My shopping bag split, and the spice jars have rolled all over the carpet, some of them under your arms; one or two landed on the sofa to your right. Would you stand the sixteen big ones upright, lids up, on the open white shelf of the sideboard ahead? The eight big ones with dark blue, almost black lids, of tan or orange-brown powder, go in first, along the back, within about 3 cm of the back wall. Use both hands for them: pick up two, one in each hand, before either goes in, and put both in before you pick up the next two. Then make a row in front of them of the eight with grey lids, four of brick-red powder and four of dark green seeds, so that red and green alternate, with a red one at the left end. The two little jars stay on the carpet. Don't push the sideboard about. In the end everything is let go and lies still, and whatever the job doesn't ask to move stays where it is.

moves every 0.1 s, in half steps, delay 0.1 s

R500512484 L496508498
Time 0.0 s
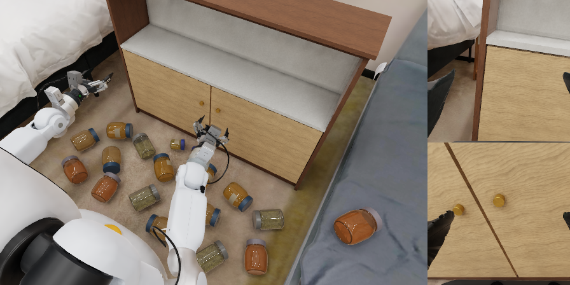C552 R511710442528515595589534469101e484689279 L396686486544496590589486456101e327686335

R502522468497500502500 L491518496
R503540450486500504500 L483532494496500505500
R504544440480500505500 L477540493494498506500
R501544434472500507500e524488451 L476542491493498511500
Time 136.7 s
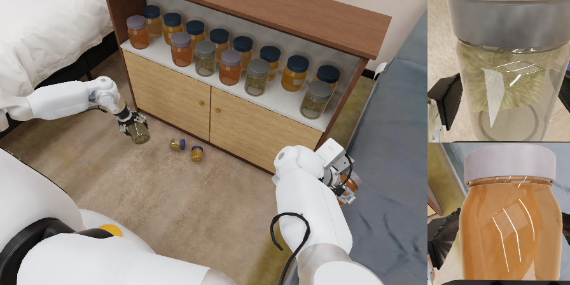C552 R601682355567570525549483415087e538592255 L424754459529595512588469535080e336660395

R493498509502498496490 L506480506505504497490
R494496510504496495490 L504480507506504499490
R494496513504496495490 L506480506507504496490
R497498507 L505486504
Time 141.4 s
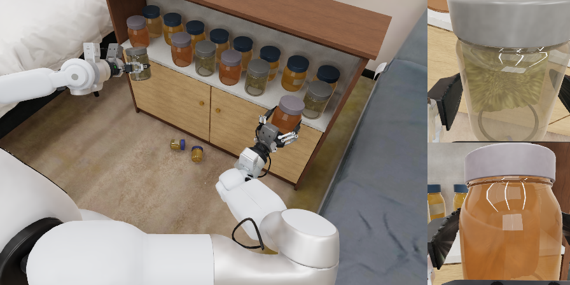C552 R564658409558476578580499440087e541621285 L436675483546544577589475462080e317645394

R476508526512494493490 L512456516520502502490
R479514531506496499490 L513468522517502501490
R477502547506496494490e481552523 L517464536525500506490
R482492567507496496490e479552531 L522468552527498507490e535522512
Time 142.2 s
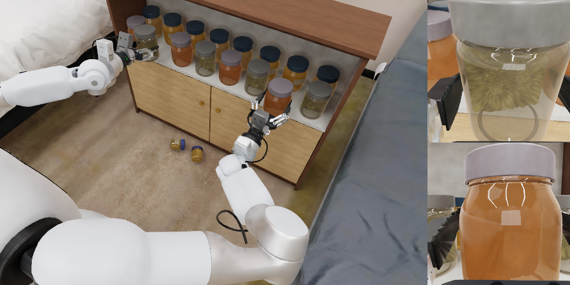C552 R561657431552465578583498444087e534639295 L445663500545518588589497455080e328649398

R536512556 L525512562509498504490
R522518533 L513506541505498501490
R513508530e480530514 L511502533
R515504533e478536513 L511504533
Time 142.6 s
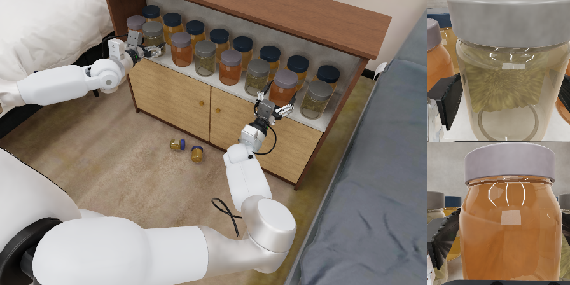C552 R566658440552465578583498444087e530645301 L449666509544515588589500455080e336651401

R516510519 L506500526
R509514511 L504502519e516510500
R505512516 L505504516e516512500
R506510515e480530505 L503512517
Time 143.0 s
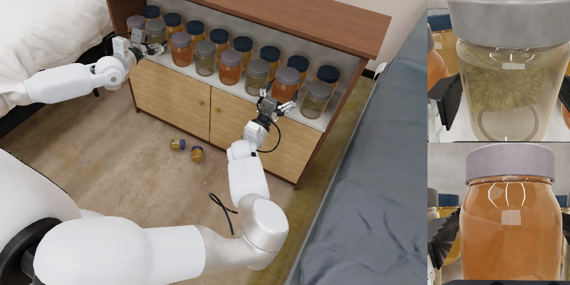C552 R569660443553466578583499444087e527649303 L451666513545514588589500455080e339652402

R505510513e479534503 L500514516
R505514504 L499506510
R500520504 L501504506
R500514507 L502506508
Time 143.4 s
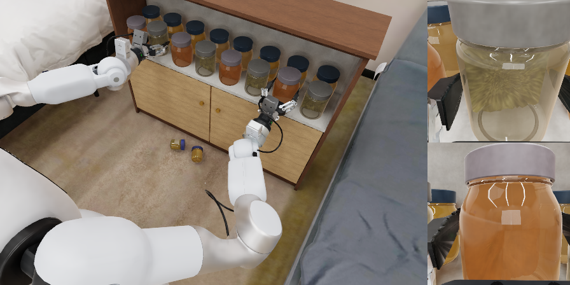C552 R570661445553466578582499443087e524653304 L452668515544515588590500455080e341653402

R499512505e483526499 L501508506
R499514503e479532496 L499508505
R500522500 L500510504
R498522501 L499510503
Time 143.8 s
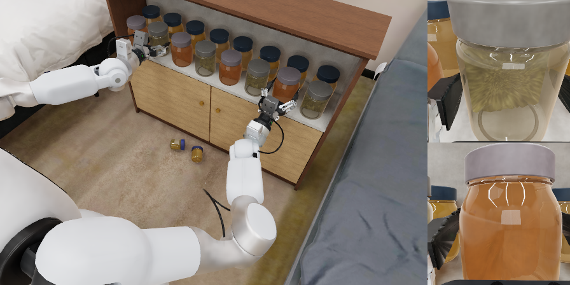C552 R571663445553465577582499443087e522657305 L452670515544515589590500455080e342654402

R495508503 L498508501
R497500502e493510497
Re495510496
R497504499
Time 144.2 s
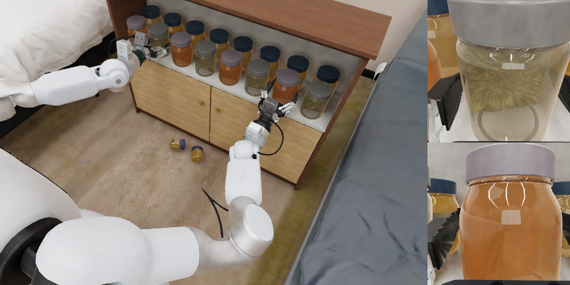C552 R571664445553465577582499443087e520658305 L452671515544515589590500455080e342654401

R496504500
hold
hold
hold
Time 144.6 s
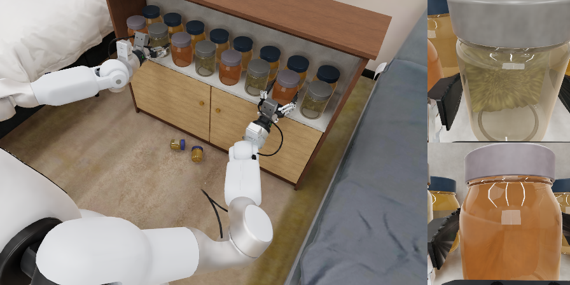C552 R571664445553466578582499443087e520658305 L452671516544514589590500455080e342654401

hold
hold
hold
hold
R501500502499500498514 L500500500500500500514
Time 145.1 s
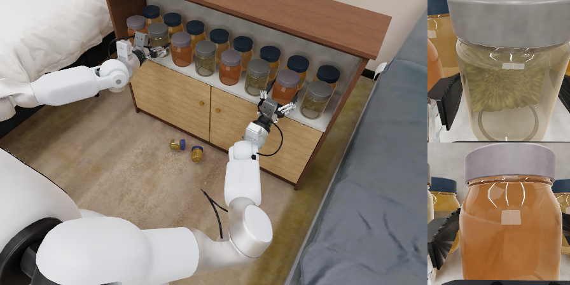C552 R571664445553465578583499444087e520658305 L452671516544514589590500456080e342654401

R501500502500500500510 L500500500500500500510
R502500499498500501507 L500502500500500500507
R502504499 L500506500
R503506498 L500506500
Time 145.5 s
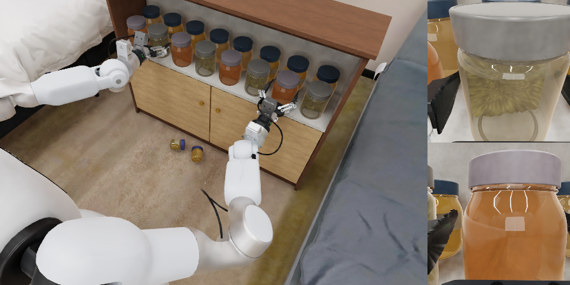C552 R570663446552465578583499444096e520658305 L452670516544513589590500456088e342654402

R503506498 L500506500
R502504499 L500504500
R492500486 L491500482
R481498472 L484496465
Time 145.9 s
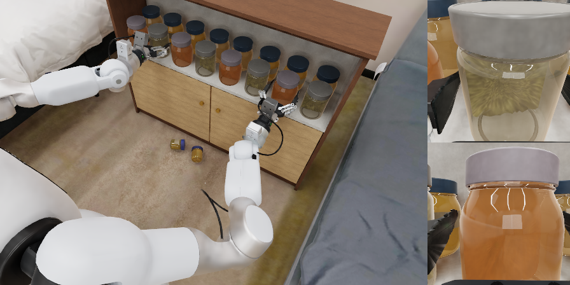C552 R570663445553466578582499443096e521659302 L451670515544514589590500456088e340654401

R469498456 L476492449
R464500447e503520435 L471490440
R463502443e498524431 L471490436
R468508438 L470492434
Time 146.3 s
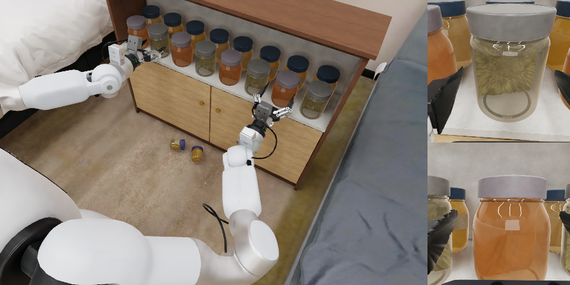C552 R563661436552465578583499444096e523660293 L446669504543514589590500456088e332653398

R467512445 L474498441
R469510451 L476504449
R470520453500500500505e490518452 L476516452500500500513e467508473
R470528453500500500505e484524454 L472524449500500500513e466510471
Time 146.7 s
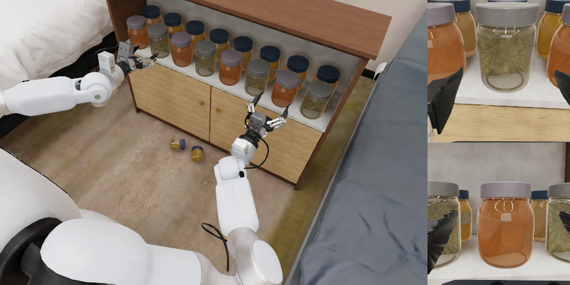C552 R557662426552465578583499444097e523662283 L441669493544514589590500456091e324652394

R473532451 L473524451498500501510
R472524454 L474516453
R475504462 L482498462
R479492468e493506460 L489492469
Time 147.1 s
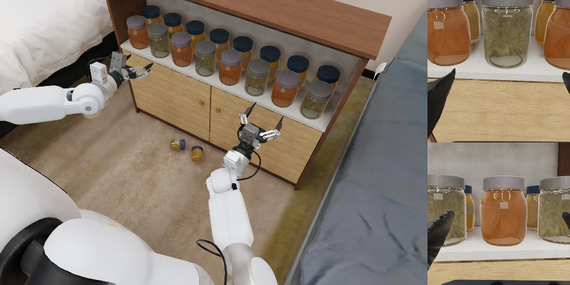C552 R552666418553465577582500443100e521664276 L436672484543515589590501456100e319652390

R483476480e494504466 L493480481
R490470483 L495472487
R493464492 L497464495
R498464497 L502458499
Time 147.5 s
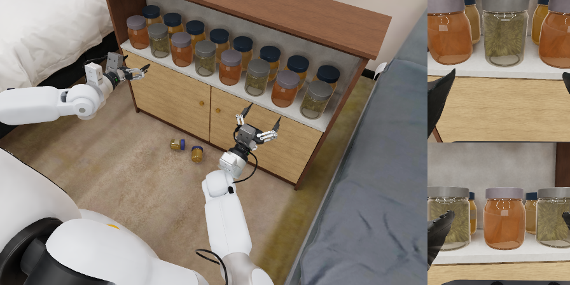C552 R549661415553466578583499444100e521664271 L435668481544515589590501456100e316651389

R501476497 L501470502
R502488499 L500484500
hold
hold
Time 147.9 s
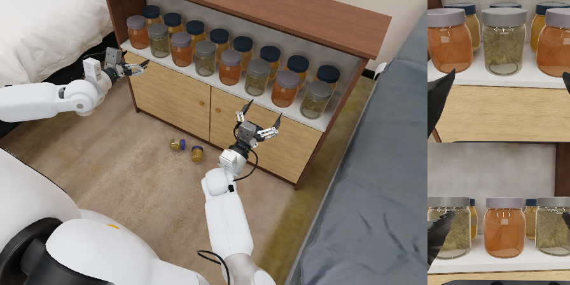C552 R549658414553466578583500444100e522663270 L435665481544514589590501456100e316650390

hold
hold
hold
hold
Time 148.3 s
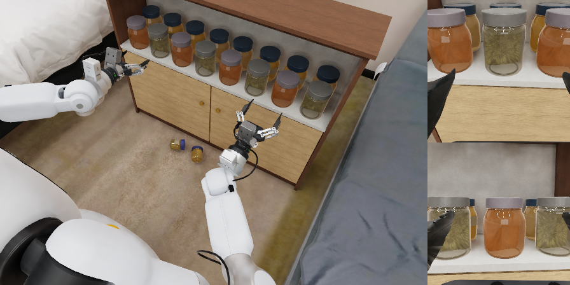C552 R549658414553465578583499444100e522663270 L435665481544514589590501456100e316650390

hold
hold
hold
hold
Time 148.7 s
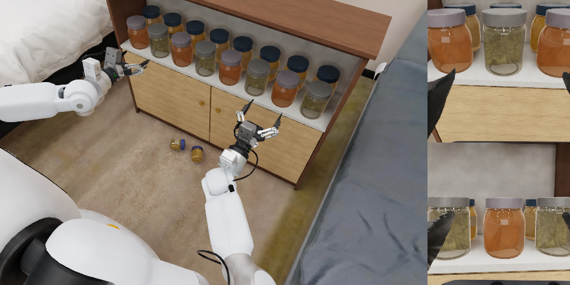C552 R550658415553465578583499444100e522663270 L435665481544514589590500456100e316650390

hold
hold
hold
hold
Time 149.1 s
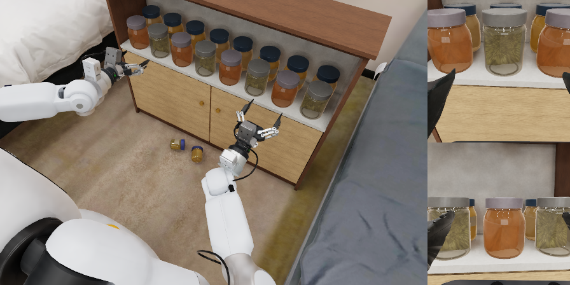C552 R550658414553465578583499444100e522663270 L435665481544514589590500456100e316650390

done
